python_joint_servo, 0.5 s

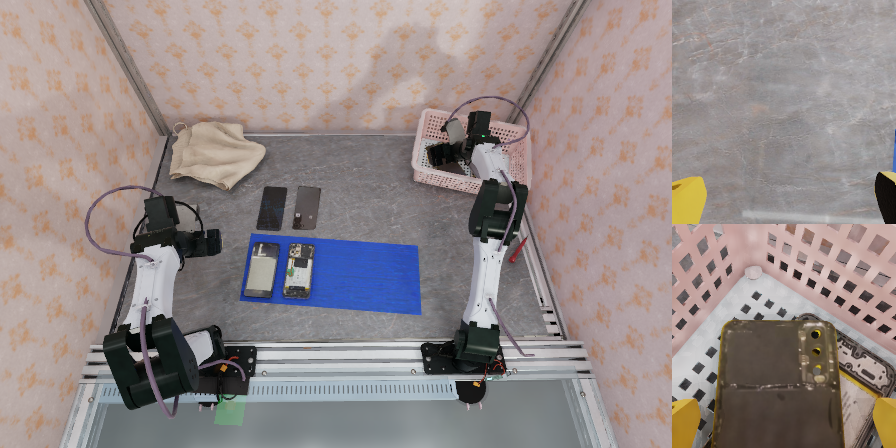R joints -9 149 131 -34 -16 -23, 637 -358 35, 61 18 -77, 33 -94 4, 90. L joints 20 65 45 -41 6 10, 270 365 110, 49 4 -87, 8 -100 0, 86. Camera -166 27 945, 50 -2 -86, -1 -100 2
right.servo_j([-0.157, 2.597, 2.278, -0.600, -0.278, -0.406])
right.gripper.move(0.090)
left.servo_j([0.341, 1.135, 0.781, -0.707, 0.108, 0.168])
left.gripper.move(0.086)

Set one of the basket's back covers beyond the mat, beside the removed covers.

right.servo_j([-0.155, 2.604, 2.273, -0.585, -0.271, -0.399])
right.gripper.move(0.091)
left.gripper.move(0.085)
